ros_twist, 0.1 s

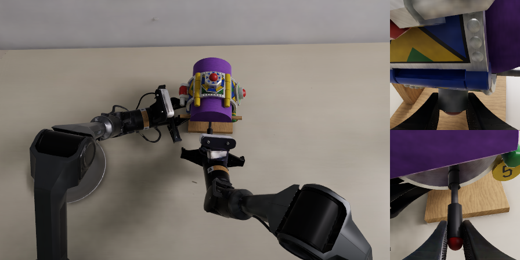R 357 -16 69, 86 10 -50, -4 -96 -26, 15. L 455 31 65, 35 -90 -26, -93 -29 -24, 26. Camera 10 -1 872, 43 3 -90, 1 -100 -3

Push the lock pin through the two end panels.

right_twist: {linear: {x: 0.030, y: 0.000, z: 0.007}, angular: {x: 0.40, y: -0.05, z: 0.00}}
right_gripper: {position: 0.000}
left_twist: {linear: {x: -0.005, y: -0.003, z: -0.002}, angular: {x: 0.00, y: 0.00, z: 0.00}}
left_gripper: {position: 0.016}
